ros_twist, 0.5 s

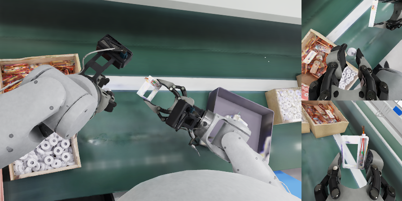R 350 -114 125, 62 75 -24, 76 -49 44, 60. L 328 30 181, 29 -52 -81, -68 -70 21, 19. Camera 143 207 840, 23 -39 -89, -10 -92 38

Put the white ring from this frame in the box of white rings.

right_twist: {linear: {x: -0.077, y: -0.248, z: -0.006}, angular: {x: 0.01, y: 1.26, z: -0.73}}
right_gripper: {position: 0.020}
left_twist: {linear: {x: -0.122, y: 0.196, z: -0.101}, angular: {x: 0.56, y: 0.33, z: 0.39}}
left_gripper: {position: 0.000}
